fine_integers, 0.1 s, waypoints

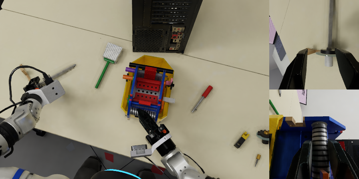R 272 14 168, 60 80 2, -2 -1 100, 21. L 287 349 92, 68 31 -66, -47 -51 -72, 40. Camera 81 -28 942, 31 10 -95, 30 -96 0
27153,1404,16812,6031,18357,18607,2080,28742,34885,9190,-21798,10163,-7067,3966

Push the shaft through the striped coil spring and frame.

27152,1431,16848,5952,18460,18741,0,26717,36350,8690,-21443,10861,-8238,3978
